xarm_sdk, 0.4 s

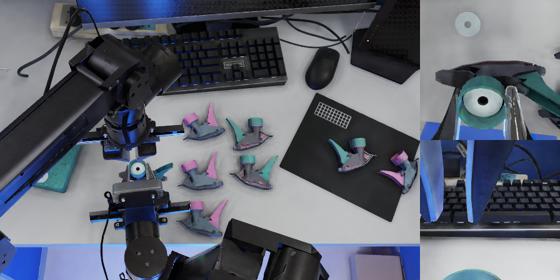R 301 51 101, 99 10 -2, 11 -99 3, 31. L 305 57 162, -1 1 -100, 10 -99 -1, 10. Camera -8 -12 870, 43 -8 -90, -3 -100 7
right.set_servo_cartesian([300.9, 51.3, 101.2, 122.1, -88.2, 63.9])
right.set_gripper_position(302)
left.set_servo_cartesian([305.4, 56.7, 161.9, -179.6, 0.7, 5.9])
left.set_gripper_position(96)

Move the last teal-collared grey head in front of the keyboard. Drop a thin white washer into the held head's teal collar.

right.set_servo_cartesian([293.3, -4.4, 96.3, 155.2, -77.9, 33.6])
right.set_gripper_position(175)
left.set_servo_cartesian([315.7, 142.7, 135.9, -179.8, 0.4, 16.8])
left.set_gripper_position(309)
